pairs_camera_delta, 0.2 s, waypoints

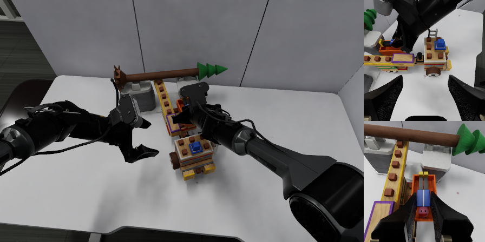R 24 -39 710, -24 -24 94, 95 -25 18, 22. L -85 45 588, 69 21 69, 30 78 -54, 82. Camera 697, 0 -57 -82

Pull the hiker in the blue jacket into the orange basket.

R: position x=+1 y=+4 z=+10 rotation rx=-0.4 ry=+0.5 rz=+0.4 grip=-22 | L: position x=+0 y=+0 z=+0 grip=-1
